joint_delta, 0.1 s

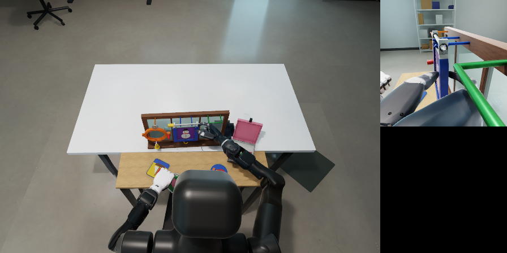R joints -60 -30 54 11 62 12 -16, 556 19 235, 7 100 -1, 100 -7 -2, 12, tips 1 93 167, 1 131 179, -12 97 120, -32 101 120, -51 103 118. L joints -6 26 -17 -42 70 3 -50, 343 138 45, 25 -13 -96, 84 -46 28, 0, tips -13 117 153, -13 147 158, 5 116 106, 20 117 104, 41 119 104. Camera -81 41 1200, 56 1 -83, 3 -100 1

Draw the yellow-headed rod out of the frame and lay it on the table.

R490492510496507490492488t500500500i500500500 L505500499501502499505500t500500500i500500500m500500500
